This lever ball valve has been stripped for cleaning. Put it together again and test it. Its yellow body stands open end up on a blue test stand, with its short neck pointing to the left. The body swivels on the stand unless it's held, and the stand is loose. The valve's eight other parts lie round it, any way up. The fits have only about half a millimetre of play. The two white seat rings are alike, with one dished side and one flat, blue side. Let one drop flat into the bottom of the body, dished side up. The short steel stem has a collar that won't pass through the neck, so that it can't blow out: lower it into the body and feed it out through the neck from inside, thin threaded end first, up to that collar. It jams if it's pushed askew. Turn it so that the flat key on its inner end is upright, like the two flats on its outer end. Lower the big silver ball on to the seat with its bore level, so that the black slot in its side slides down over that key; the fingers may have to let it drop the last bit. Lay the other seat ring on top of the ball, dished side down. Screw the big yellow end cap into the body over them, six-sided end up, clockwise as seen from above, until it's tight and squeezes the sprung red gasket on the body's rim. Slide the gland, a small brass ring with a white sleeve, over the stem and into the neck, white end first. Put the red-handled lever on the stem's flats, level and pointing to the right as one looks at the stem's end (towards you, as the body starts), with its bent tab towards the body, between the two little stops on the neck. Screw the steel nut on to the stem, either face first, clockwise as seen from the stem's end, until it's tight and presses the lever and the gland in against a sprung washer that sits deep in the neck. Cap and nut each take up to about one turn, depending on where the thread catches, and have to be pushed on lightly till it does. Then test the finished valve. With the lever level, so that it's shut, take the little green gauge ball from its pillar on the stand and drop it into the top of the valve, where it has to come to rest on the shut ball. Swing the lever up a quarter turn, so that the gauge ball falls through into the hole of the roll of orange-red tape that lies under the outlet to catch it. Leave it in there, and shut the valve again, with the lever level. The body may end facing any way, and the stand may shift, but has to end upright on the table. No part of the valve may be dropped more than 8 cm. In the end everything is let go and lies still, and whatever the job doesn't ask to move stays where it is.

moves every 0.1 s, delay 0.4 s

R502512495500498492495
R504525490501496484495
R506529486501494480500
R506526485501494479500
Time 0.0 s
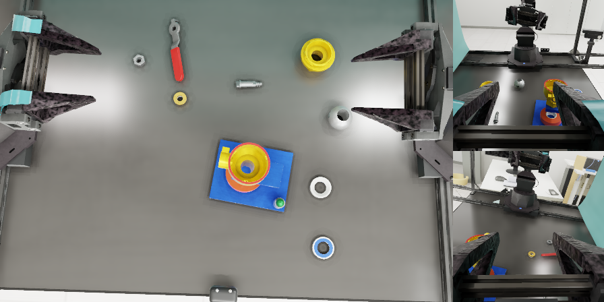C580 R543629296400505500500482598063 L458626298600499495495497400062

R505523486501494480500
R504521487501494480500
R504520488501494479500
R504519487501494479500
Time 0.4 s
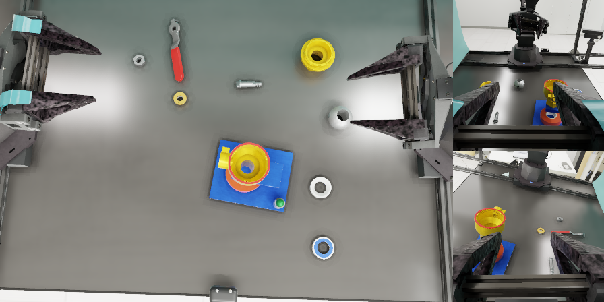C580 R545641292404528495490483598058 L458626298600499495495497400062

R503518487501495479500
R502518487502494480500
R501520487502495480500
R500521487503495480500
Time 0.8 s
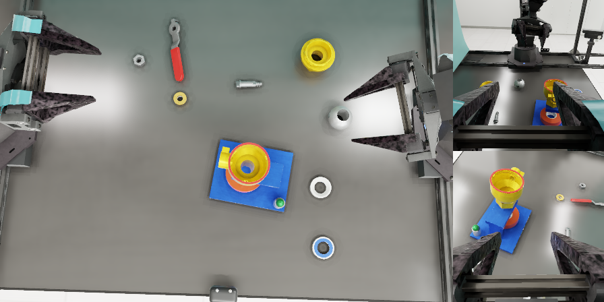C580 R548652287416554489479486597058 L458626298600499495495497400062

R498524484505495480500
R497526483506496480500
R496527482507496480500
R496528483507495480500
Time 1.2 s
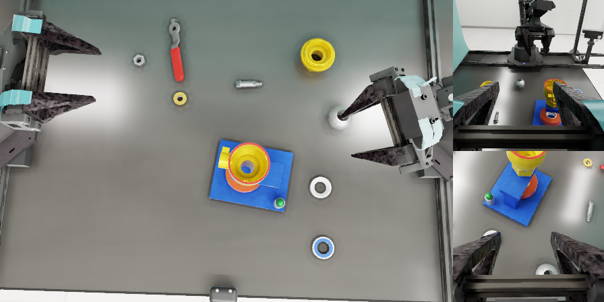C580 R550661283435575486469491595058 L458626298600499495495497400062

R495528483507496481500
R495528483506496481500
R495515487504497489500
R495513489503498490500
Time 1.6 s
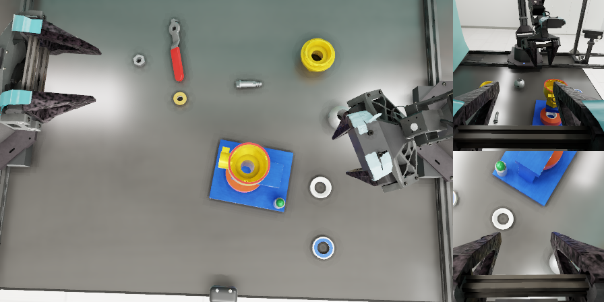C580 R550674277459591489462494592058 L458626298600499495495497400062

R495513489503498490500
R495514488504498489500
R495506491502498494500
R495504492501498495500
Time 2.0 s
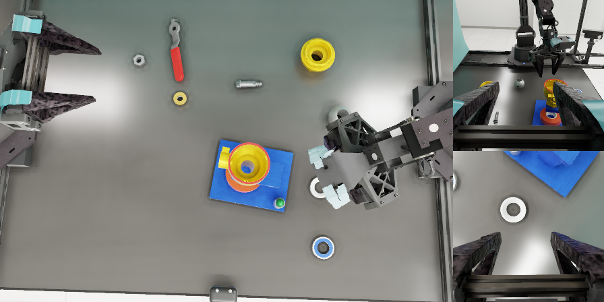C580 R550683273478597494458497591058 L458626298600499495495497400062

R494503493501499495500
R495503493501499495500
R496502493501498497500
R495501494501498498500
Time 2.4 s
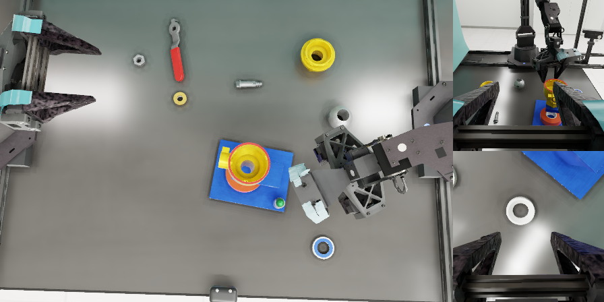C580 R550689270491600497456499590058 L458626298600499495495497400062

R495500494501498498500
R495500494501499497500
R496500495501499498500
R496497496
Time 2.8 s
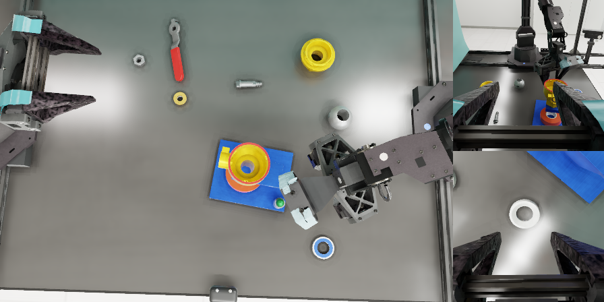C580 R550693268499600499455500589058 L458626298600499495495497400062

R495494497
R495493498
R495493498
R495493498
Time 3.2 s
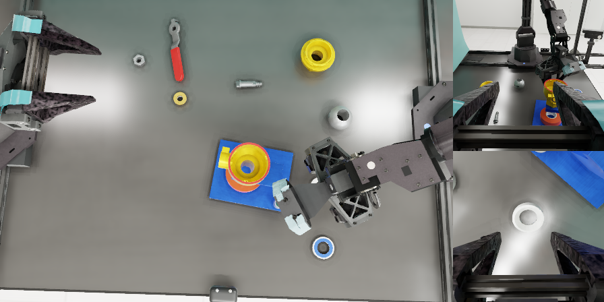C580 R550695267504600501454501589058 L458626298600499495495497400062

R495493498
R496493498
R497494498
R498495499
R498496500
R498497500
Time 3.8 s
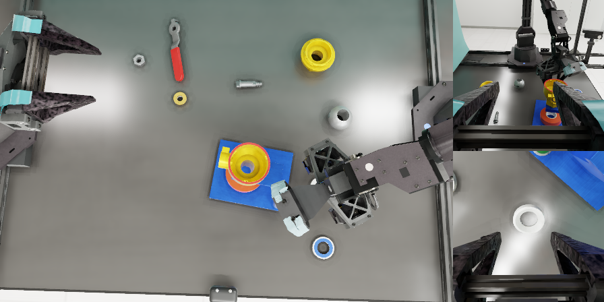C580 R550694267503600501454501589058 L458626298600499495495497400062

hold
hold
hold
hold
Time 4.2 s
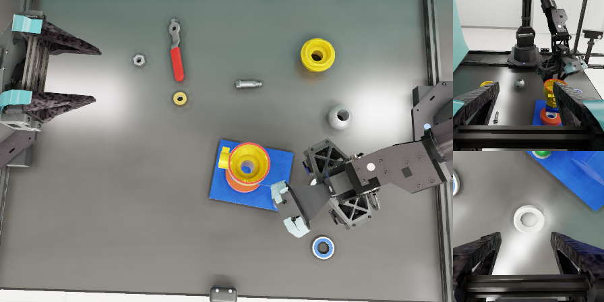C580 R549693267502600500454501589058 L458626298600499495495497400062

R500508502
R500514503
R501515503
R504519504
R505519505501500497500
R506520506501500497500
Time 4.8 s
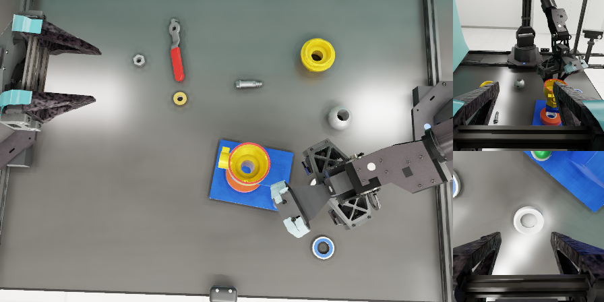C580 R548693266500600499454500589058 L458626298600499495495497400062

R506516506
R507516505501500497500
R507516505501500497500
R506517505501500497500
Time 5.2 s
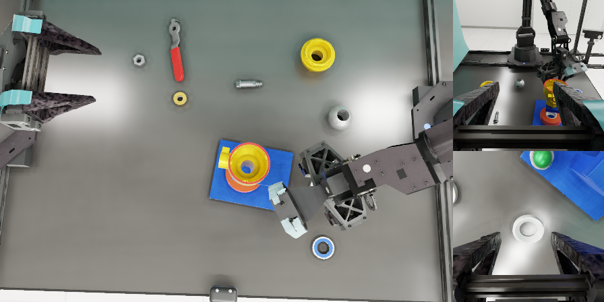C580 R547697266499600499454500589058 L458626298600499495495497400062

R507517505501500497500
R507513505501500497500
R507511505501500497500
R508509505502501497500
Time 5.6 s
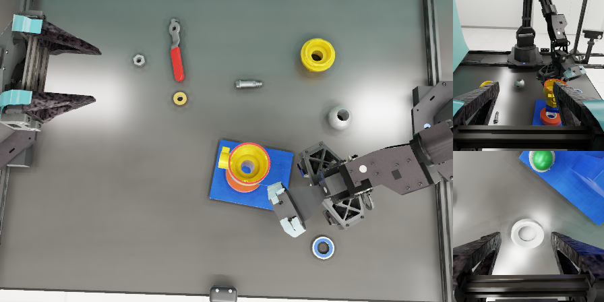C580 R547700266499600499453500588058 L458626298600499495495497400062

R507509505501501497500
R507509505501501497500
R507509505501500497500
R506506504
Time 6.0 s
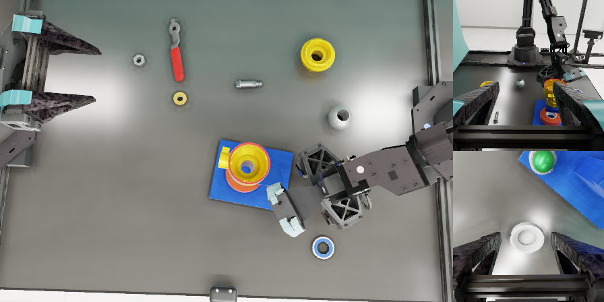C580 R547701266499600499453500588058 L458626298600499495495497400062

R503503502
R502502501
hold
hold
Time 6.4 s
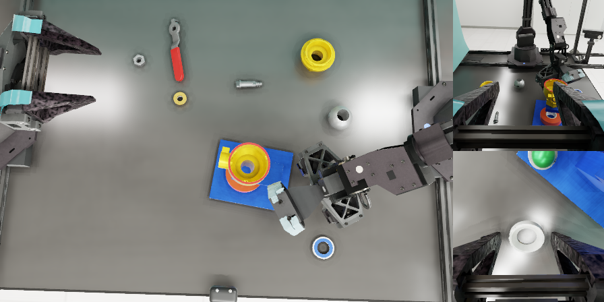C580 R549703267501600500454500589058 L458626298600499495495497400062

hold
hold
R500500500500500500472
R500500500500500500472
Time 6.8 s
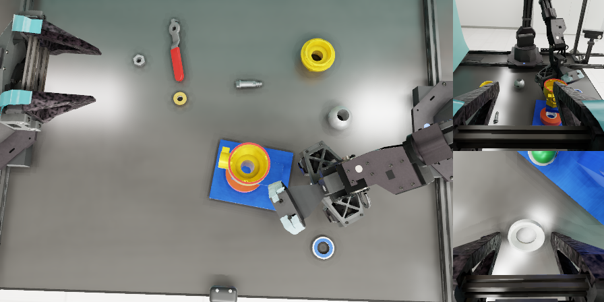C580 R549703268502600500453501588058 L458626298600499495495497400062

R500500500500500500484
R500500500500500500490
R500500500500500500490
R500500500500500500490
R500488500
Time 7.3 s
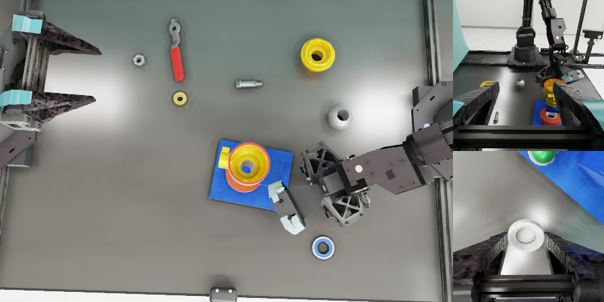C580 R549703268502600500453501588041 L458626298600499495495497400062

R500476500
R489456502500496501490
R476442502499491502490
R467434504499489503490
R467432504499489503490
R467431504498489503490
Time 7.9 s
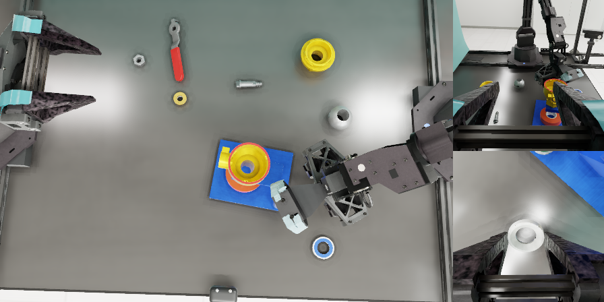C580 R550698268505600501452501588041 L458626298600499495495497400062

R468430505498488503490
R467433505499488503490
R467434505499488504490
R463453504499487503490
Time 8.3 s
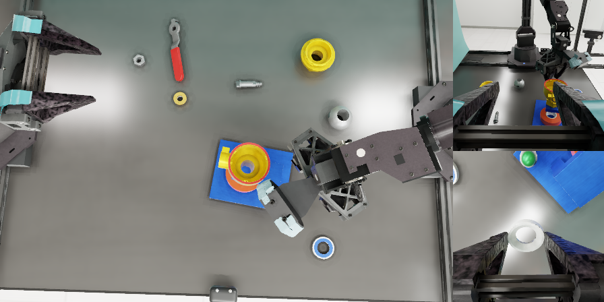C580 R541679270505600501439502579041 L458626298600499495495497400062

R460472504499488502490
R465485503499491502490
R469492502499492502490
R474496500499493502490
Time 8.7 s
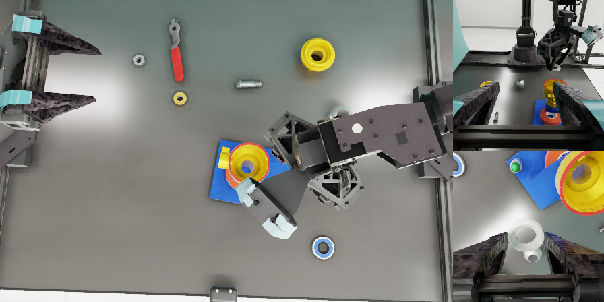C580 R530660272504600500427502568041 L458626298600499495495497400062

R477497500499494502490
R480496500499496502490
R483495500499497502490
R486495499499498503490
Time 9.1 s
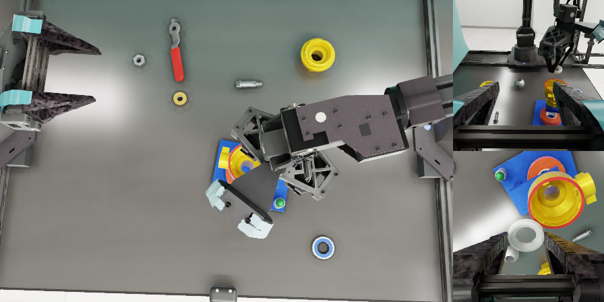C580 R520659274504600501419503559041 L458626298600499495495497400062

R487494499499498503490
R487493498499497503490
R487493499499497503490
R488493499499498503490
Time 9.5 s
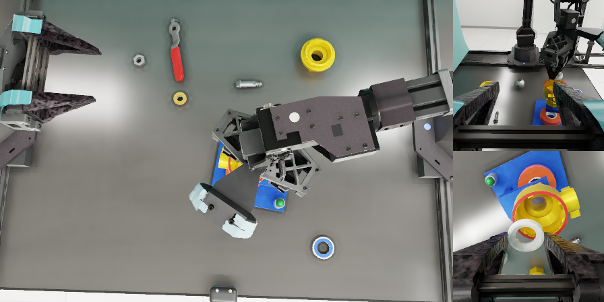C580 R515660274505600501417504555041 L458626298600499495495497400062

R491493499
R493491499
R494491499
R495490499
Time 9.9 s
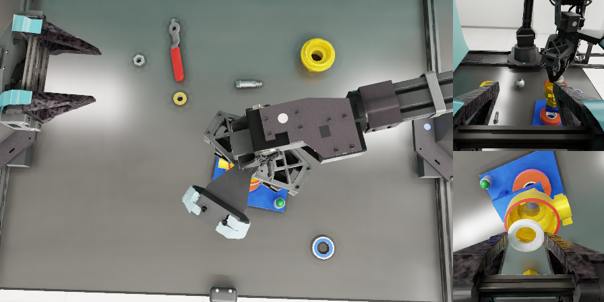C580 R512662274504600500415503552041 L458626298600499495495497400062

R496490499
R496490498
R497492499
R499494499
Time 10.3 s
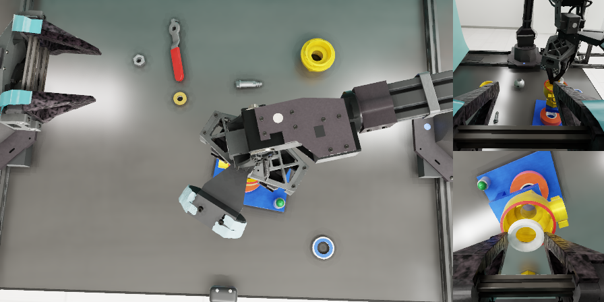C580 R511662275504600500415503552041 L458626298600499495495497400062

R500496499
R500497499
R500497500
R500497500
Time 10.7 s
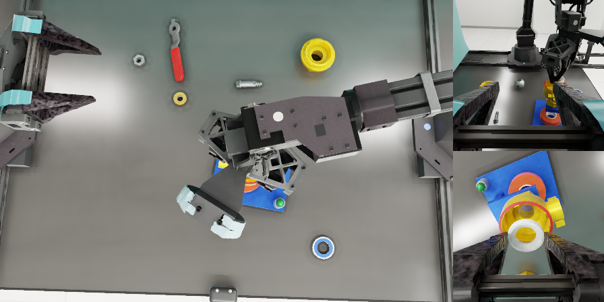C580 R510660274503600500415502552041 L458626298600499495495497400062

R500497500
R500497500
R500497500
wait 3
R500505500
R500510500
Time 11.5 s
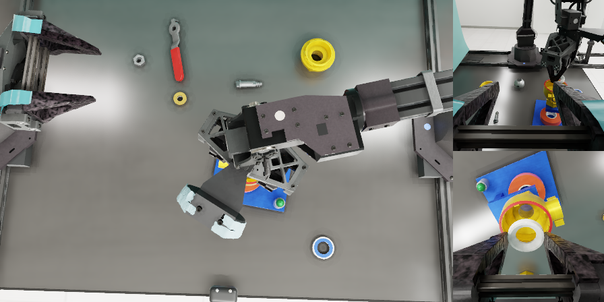C580 R510660274502600500415502552041 L458626298600499495495497400062

R501511501
R503513501
R504514501
R504515502
R504515501
R504515501
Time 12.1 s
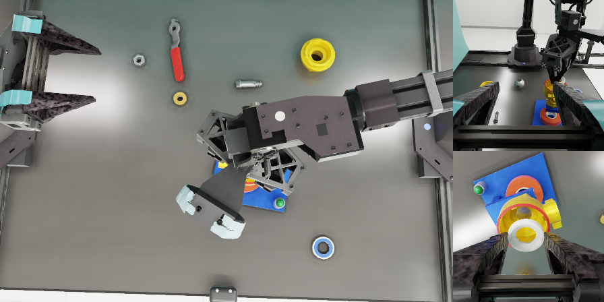C580 R509661274500600499415500552041 L458626298600499495495497400062

R504515501
R504513501
R504510501
R504509501
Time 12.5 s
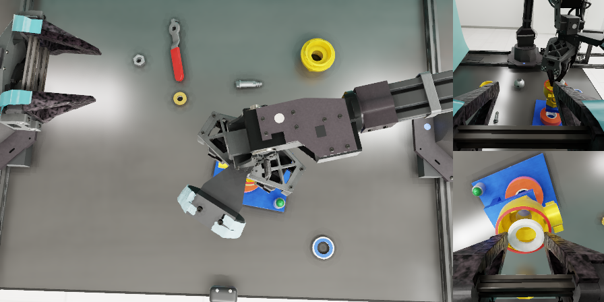C580 R509663274500600499415500552041 L458626298600499495495497400062

R504509502
R504509502
R504509502
R503508501
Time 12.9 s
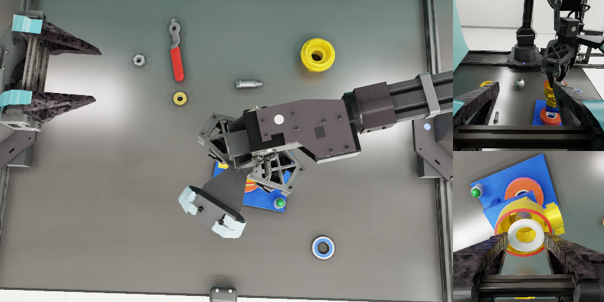C580 R509664274499600499415500552041 L458626298600499495495497400062

R501506501
R501505501
R500504501
R500503500
hold
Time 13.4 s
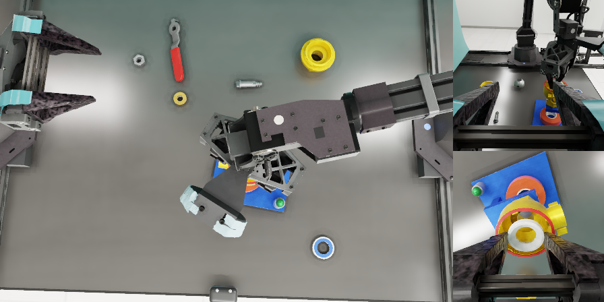C580 R510665274501600500415501552041 L458626298600499495495497400062

hold
hold
hold
hold
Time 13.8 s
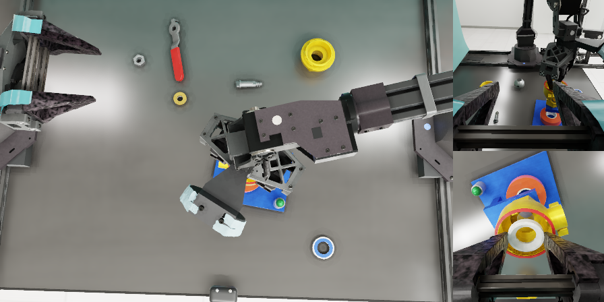C580 R510666275502600500415502552041 L458626298600499495495497400062

R500500499500500501514
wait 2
R500500501501500501495
R500500501501500501495
hold
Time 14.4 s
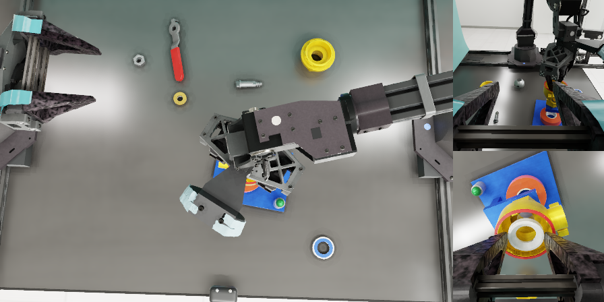C580 R510666274502600499415502552049 L458626298600499495495497400062

R500498500
R500498500
R500498500
R500490500
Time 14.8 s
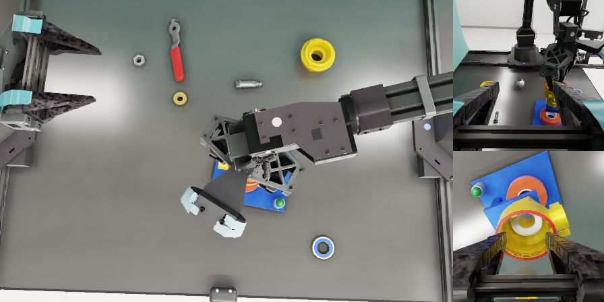C580 R510667274501600500415501552045 L458626298600499495495497400062

R500483500
R499475500
R498470499
R497476501499508502500
R497484503500516502500
R497489505501521502500
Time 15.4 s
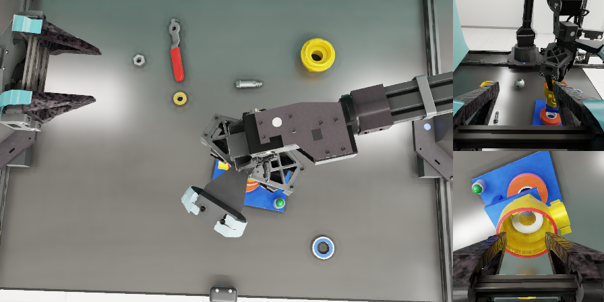C580 R511665275503600501415502552045 L458626298600499495495497400062

R496490507501523502500
R496491508501522501500
R496492508501522501500
R496494508501523501500
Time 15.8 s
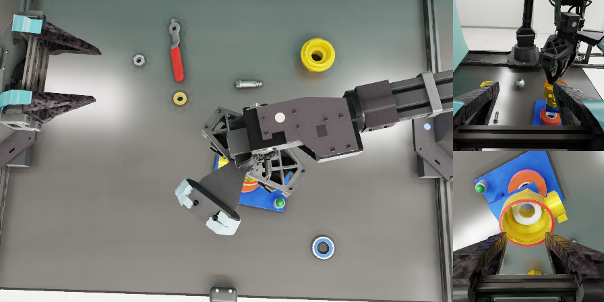C580 R511661275503600502424501565045 L458626298600499495495497400062

R497496507501523501500
R496496508501523500487
R496497508501522500487
R496498508501522500492
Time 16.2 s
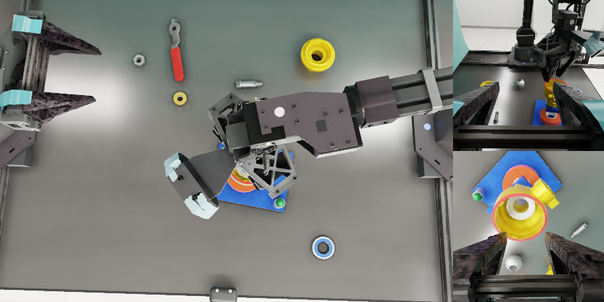C580 R511660278504600503445499584045 L458626298600499495495497400062

R496499508501522500500
R496500508502523499500
R496500508502523499500
R496500508502523499500
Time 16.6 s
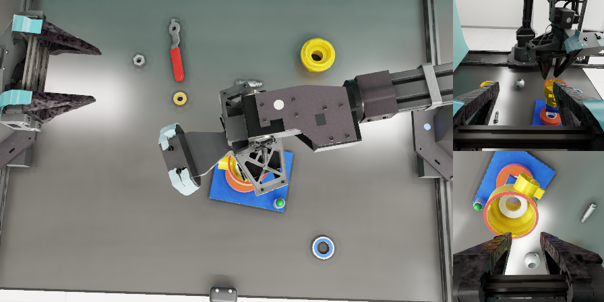C580 R511659280504600504471498596032 L458626298600499495495497400062

R496500508501522500500
R496500508501522500500
R496500508501523500500
R496500508501523499500
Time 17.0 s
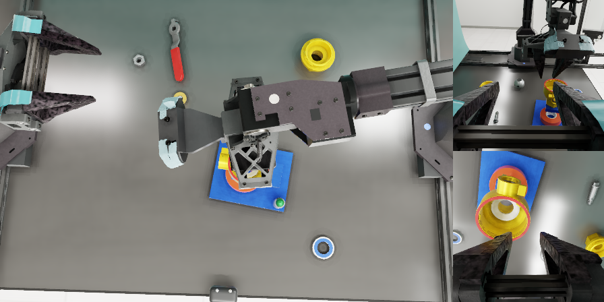C580 R511659282507600505499495600032 L458626298600499495495497400062

R497500508501522499500
R496500508502522499500
R497500507502523499500
R497501507501523499500
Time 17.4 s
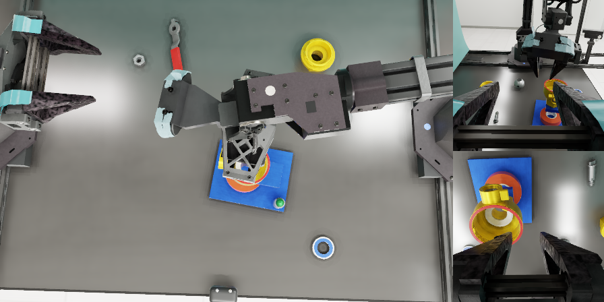C580 R511659284508600505527493596032 L458626298600499495495497400062

R497500508501522499500
R496500509501523500500
R496500509501523500500
R496500508501523499500
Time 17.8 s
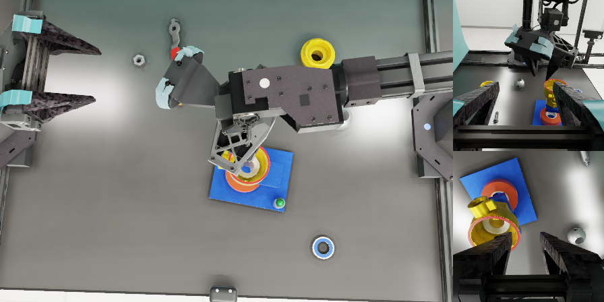C580 R511659286510599504553491584032 L458626298600499495495497400062

R497501507501522499500
R497500508502522499500
R497500508502522499500
R497502509502523499500
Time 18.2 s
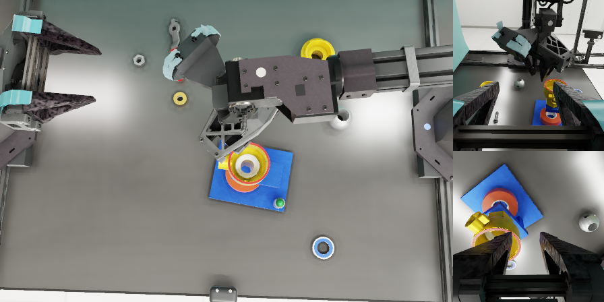C580 R511659288512599503574489566032 L458626298600499495495497400062

R497504510502523499500
R496507512502523500500
R497510513503522500500
R498515515503522499500
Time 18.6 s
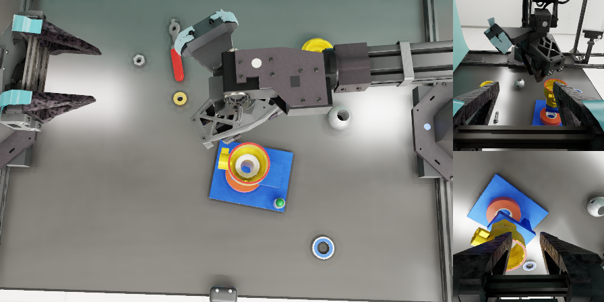C580 R511659290514599502590487543032 L458626298600499495495497400062

R500518515503522498500
R500519516504523498500
R500519517504523498500
R501519517504523498500
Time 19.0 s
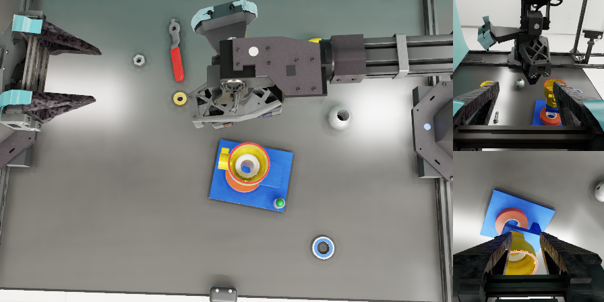C580 R510661294513599501598487516032 L458626298600499495495497400062

R501519517504522497500
R501519516504522497500
R501519516504522498500
R502520516504522498500
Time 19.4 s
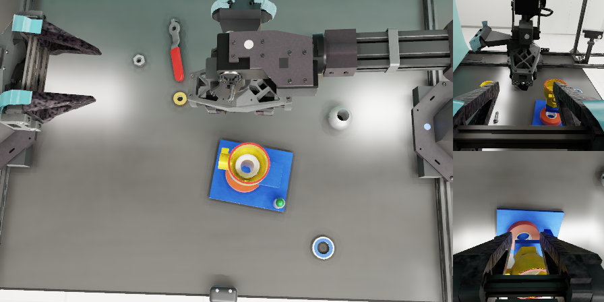C580 R509666298514599501598487487032 L458626298600499495495497400062

R502519516504522498500
R502519516503523497500
R502519516503523497500
R502519516504522497500
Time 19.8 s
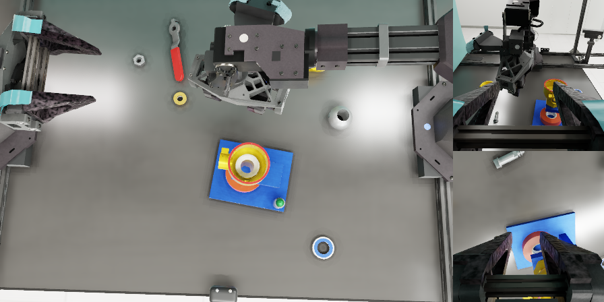C580 R509671303515599502591487460032 L458626298600499495495497400062

R502519516504522498500
R502519515504522498500
R502519516503523498500
R503520516503523497500
